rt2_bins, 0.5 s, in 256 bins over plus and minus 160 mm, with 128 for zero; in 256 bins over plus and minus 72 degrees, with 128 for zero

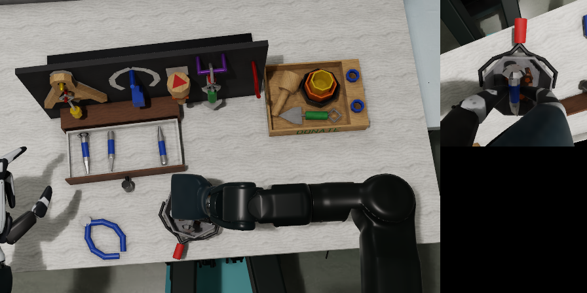R 368 69 94, -2 2 -100, 33 94 1, 13, tips -7 77 198, 0 109 196, -12 80 139, -35 88 135, -57 99 133. L 441 337 243, 62 -70 -35, 74 36 58, 74, tips -18 60 172, -9 182 171, 5 111 123, 28 117 119, 51 127 115. Camera 150 28 1231, 30 -2 -95, -6 -100 0

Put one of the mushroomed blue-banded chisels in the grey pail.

0 129 127 124 128 128 126 255 128 128 128 128 128 128 128 128 128 128 128 128 128 128 128 128 128 128 128 128 128 48 128 128 128 128 128 128 128 128 128 128 128 128 128 128 128
